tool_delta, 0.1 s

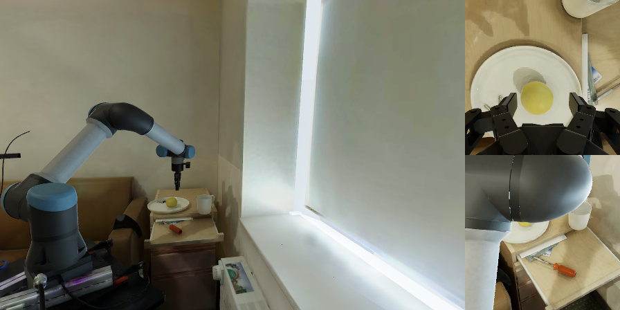R -341 396 1415, 0 100 1, 15 1 -99, 67. Camera 540, 0 13 99, 100 -2 0

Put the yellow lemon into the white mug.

R488497515499500500518
